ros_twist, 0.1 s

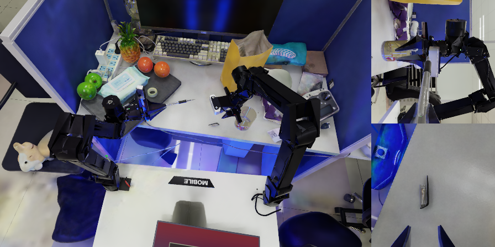R 318 -113 87, -10 37 -92, 94 34 3, 23. L 274 135 177, 33 -94 0, -3 -1 100, 8. Camera -176 14 894, 47 3 -88, 9 -100 1

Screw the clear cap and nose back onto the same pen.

right_twist: {linear: {x: -0.003, y: 0.002, z: -0.034}, angular: {x: -0.08, y: 0.04, z: -0.03}}
right_gripper: {position: 0.024}
left_twist: {linear: {x: 0.000, y: 0.000, z: 0.000}, angular: {x: -0.25, y: 0.65, z: 0.00}}
left_gripper: {position: 0.000}
